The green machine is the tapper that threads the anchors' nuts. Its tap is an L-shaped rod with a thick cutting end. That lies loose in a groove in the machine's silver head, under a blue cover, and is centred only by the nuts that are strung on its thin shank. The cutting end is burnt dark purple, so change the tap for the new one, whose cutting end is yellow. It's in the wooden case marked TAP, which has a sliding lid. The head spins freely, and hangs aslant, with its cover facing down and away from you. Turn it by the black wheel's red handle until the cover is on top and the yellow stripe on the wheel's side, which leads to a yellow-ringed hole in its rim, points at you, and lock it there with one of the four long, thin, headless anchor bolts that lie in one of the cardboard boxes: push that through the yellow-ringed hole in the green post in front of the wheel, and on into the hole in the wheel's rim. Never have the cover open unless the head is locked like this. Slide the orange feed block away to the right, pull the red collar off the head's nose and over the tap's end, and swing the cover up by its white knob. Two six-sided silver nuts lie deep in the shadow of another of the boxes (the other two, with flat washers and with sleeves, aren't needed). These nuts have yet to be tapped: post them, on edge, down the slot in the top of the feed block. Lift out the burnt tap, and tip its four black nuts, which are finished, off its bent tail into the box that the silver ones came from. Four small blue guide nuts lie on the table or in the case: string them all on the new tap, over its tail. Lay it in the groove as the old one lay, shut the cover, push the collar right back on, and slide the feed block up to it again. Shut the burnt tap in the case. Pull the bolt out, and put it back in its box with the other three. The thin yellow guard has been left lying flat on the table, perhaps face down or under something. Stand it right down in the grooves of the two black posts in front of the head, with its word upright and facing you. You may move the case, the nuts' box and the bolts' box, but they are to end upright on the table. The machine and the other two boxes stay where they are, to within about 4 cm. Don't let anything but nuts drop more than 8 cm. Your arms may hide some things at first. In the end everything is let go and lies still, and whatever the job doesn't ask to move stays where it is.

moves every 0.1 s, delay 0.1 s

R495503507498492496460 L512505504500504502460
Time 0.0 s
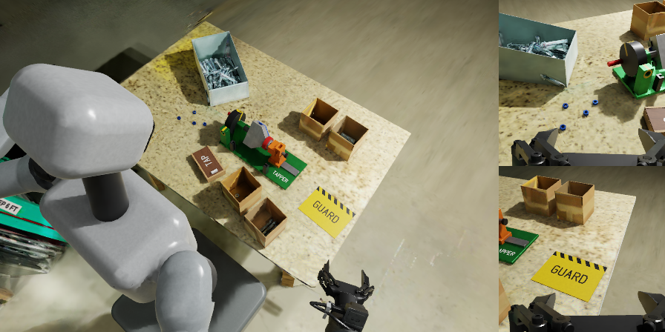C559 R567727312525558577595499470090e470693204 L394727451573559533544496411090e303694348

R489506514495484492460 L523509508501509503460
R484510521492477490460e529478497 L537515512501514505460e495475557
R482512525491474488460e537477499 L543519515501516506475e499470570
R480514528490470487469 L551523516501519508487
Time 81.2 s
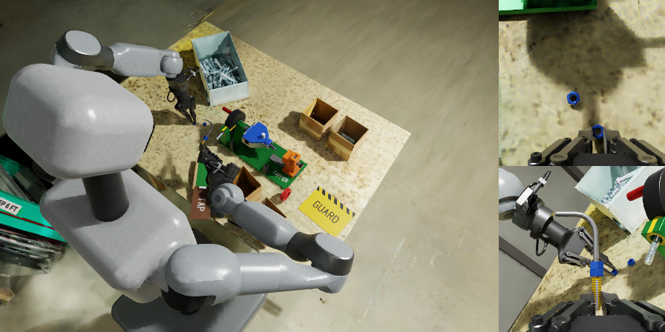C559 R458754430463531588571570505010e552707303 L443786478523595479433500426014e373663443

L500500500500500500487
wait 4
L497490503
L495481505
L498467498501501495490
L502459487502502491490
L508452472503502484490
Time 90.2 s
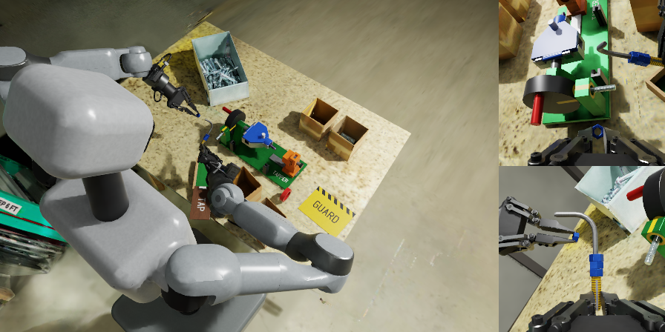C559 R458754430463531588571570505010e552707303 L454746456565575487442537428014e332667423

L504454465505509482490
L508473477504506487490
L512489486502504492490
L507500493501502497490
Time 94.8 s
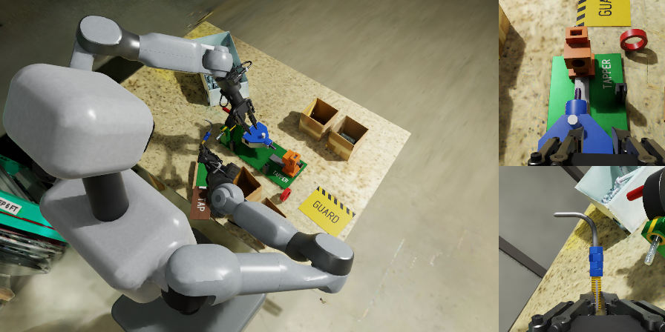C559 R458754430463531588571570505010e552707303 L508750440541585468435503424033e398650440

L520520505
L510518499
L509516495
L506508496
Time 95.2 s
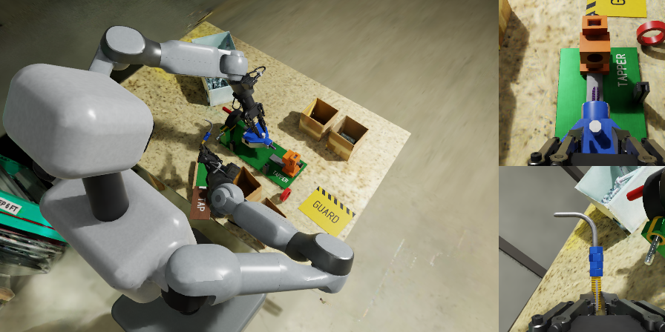C559 R458754430463531588571570505010e552707303 L515758441538587468436500423033e410657440

L504502498
L503499500
L502499500
L502499500
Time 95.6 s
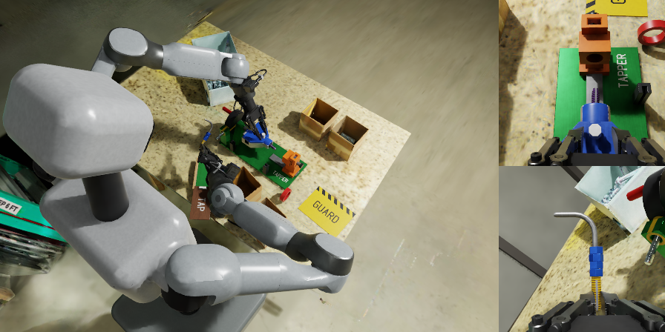C559 R458754430463531588571570505010e552707303 L516759441538587468436500423033e411658440

L502499500
hold
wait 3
R511499498499497497491 L500500500500500501476
R522498496498493493491 L500500500500500501476
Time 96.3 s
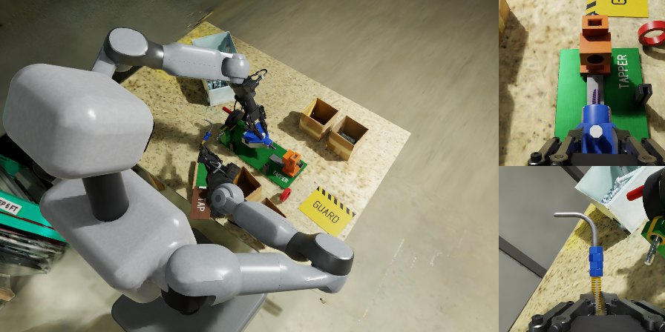C559 R458754430462531587571570506010e552706302 L516759441538587468436500423030e411658440

R539496496498492489491 L499500500499500500482
R546495496498491487491
R551494496497490485491
R555493496497489484491
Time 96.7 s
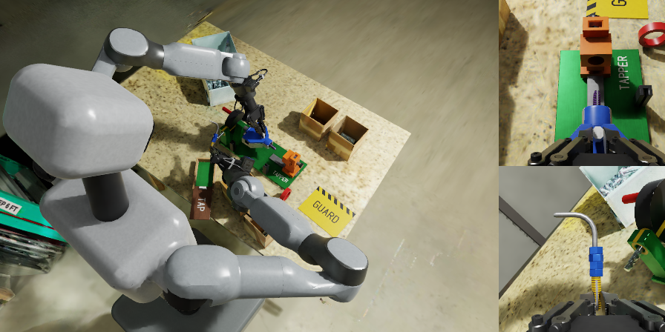C559 R469754427454541579579559515010e556696296 L517759441538587468436500423013e411658440

R556491496498488484491 L497492502496500496505
R557492496498488484491 L495483504492500491500
R556492496497489485491 L490477508489499487500
R555492496497489485491 L487477511488499486500
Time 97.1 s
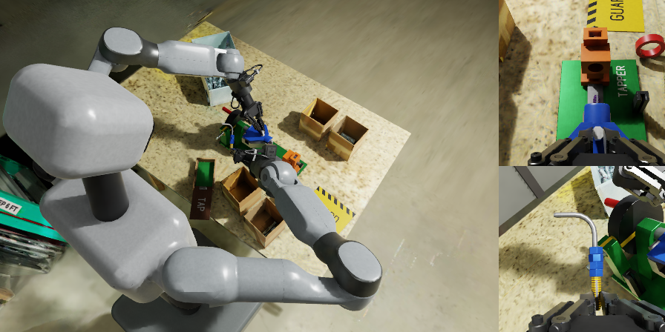C559 R488752423450555567586542529010e558683290 L515754442545580461436499423013e405660442

R554492496497488484491 L483479514487500486500
R553493496497488484491 L481483516488500486500
R552492497497488485490 L479489519488499486500
R550493496497488485490e497462514 L478493521488499486500
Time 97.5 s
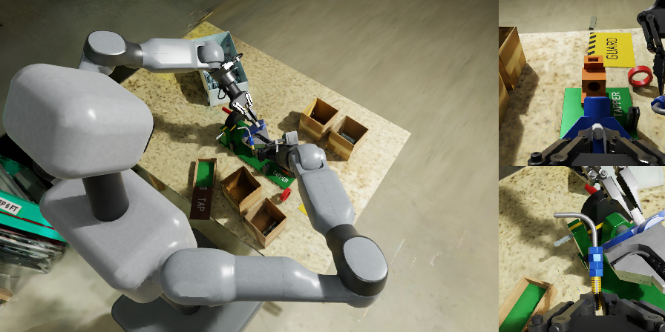C559 R507750420452569554586525545010e558674290 L508746447560561448435499424013e393667444

R551493496497488484490e496459517 L479499520489499487500
R551492495496487483490 L480504520490499488500
R550491496496487484490 L485506516492499491500
R549492495497487484490 L488507514494499494500
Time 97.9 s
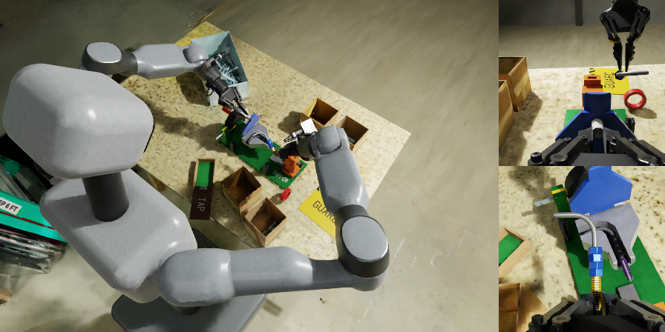C559 R527748416459581541579510560010e557661296 L501744453570540440435499424013e387677445

R546494496497488485490 L493505508498499497500
R543494496497489487490e492477518 L498504503
R537495497497490489490e493481516 L500502500
R534495496497492489490
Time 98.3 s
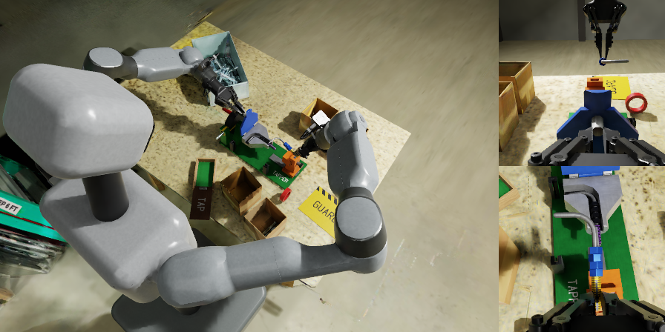C559 R544747413469590531568499573010e554654302 L498745456572535440436499423013e386681445

R518497499499496494490
R506498501
hold
hold
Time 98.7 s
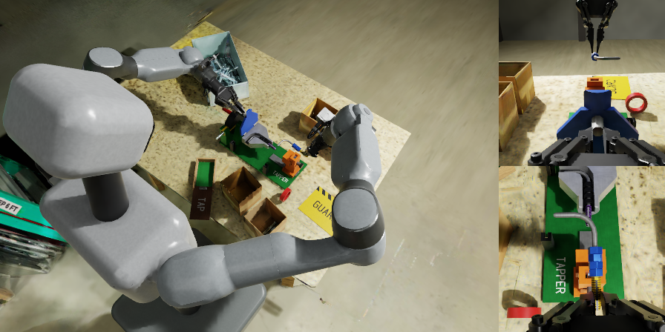C559 R550746413474592528564495577010e553651304 L498745456572535440436499423013e386681445

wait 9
L500501500500500501514
L500500499500500501511
L500498499500500500509
L501497500
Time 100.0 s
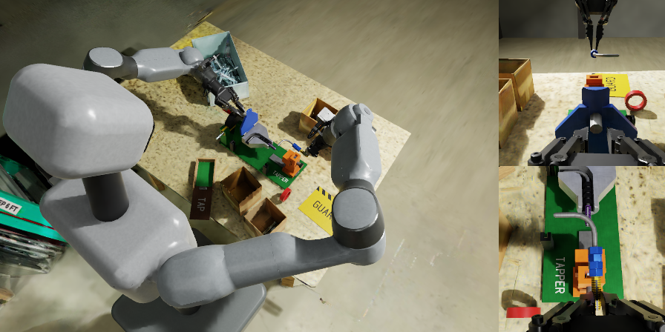C559 R550746413474592528564495577010e553651304 L498746455571536440436499423022e386681445

L492490509
L483484517
L496463508506497508500
L515447493512495515500
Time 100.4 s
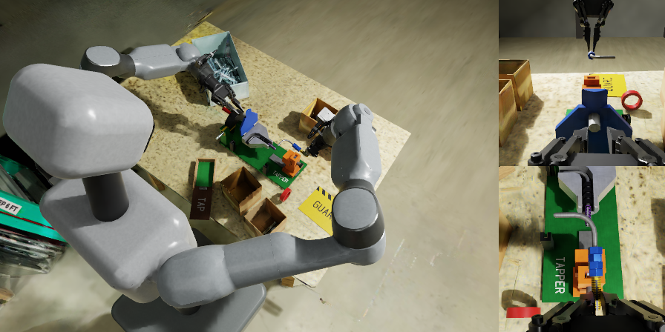C559 R550746413474592528564495577010e553651304 L494743459571539441437497423023e385677445

L540456466518499516500
L548490453520501518500
L547522447521503519500
L544535455524502518500
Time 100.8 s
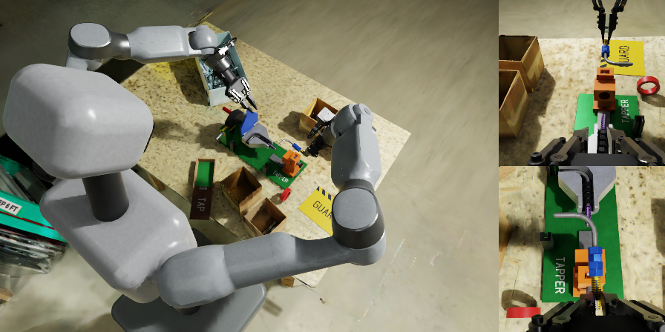C559 R550746413474592528564495577010e553651304 L510734449559569459441503419023e390657442

L533545464524501519500
L527545468523502520500
L519536479518501515500
L514526487513500511500
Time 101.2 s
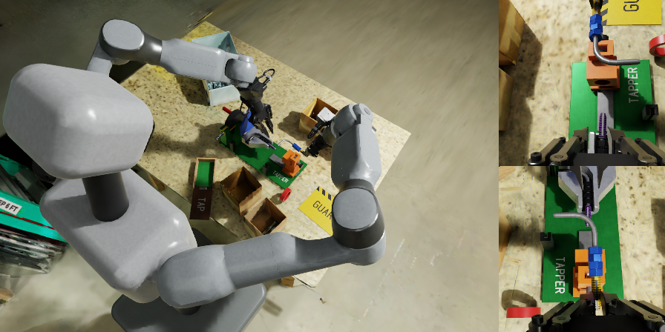C559 R550746413474592528564495577010e553651304 L523752435537592485438513423023e414649437

L504514498507499506500
L503503499
L500498503
L500498502
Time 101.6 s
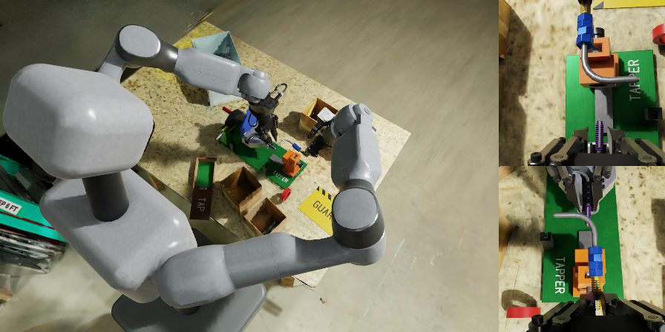C559 R550746413474592528564495577010e553651304 L526757432529595494436515424023e424649433

L500498502
L500498502
L500498501
hold
hold
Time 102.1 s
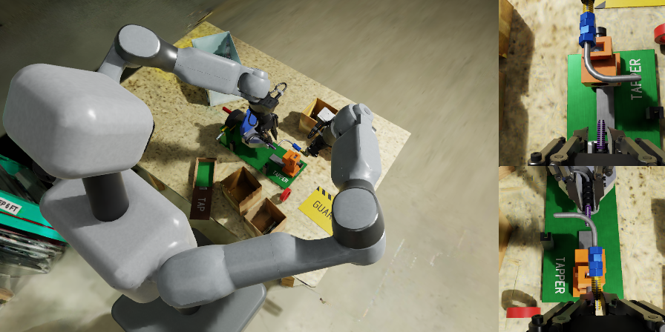C559 R550746413474592528564495577010e553651304 L526757433530595494437515424023e424649433

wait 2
L500509501
L499518502
L498521501
L499518500
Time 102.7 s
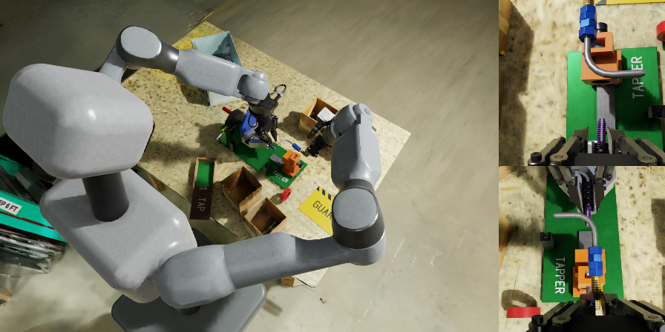C559 R550746413474592528564495577010e553651304 L525761433530595494437515424023e424650433

L501515500
L501515500
L500510499
L500504499
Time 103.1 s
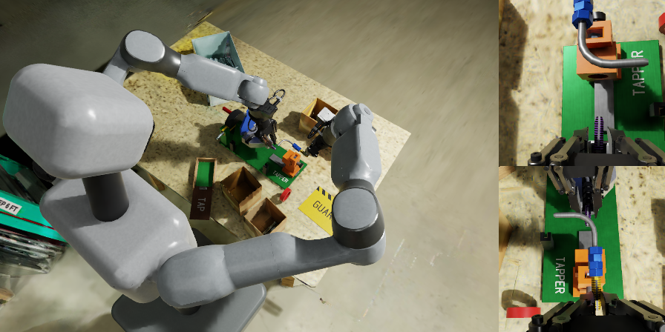C559 R550746413474592528564495577010e553651304 L525766434530595494437515424023e425654434

L501501499
L501501499
L501501499
L501501499
L501501499
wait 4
L500500500500500500477
L500500500500500500477
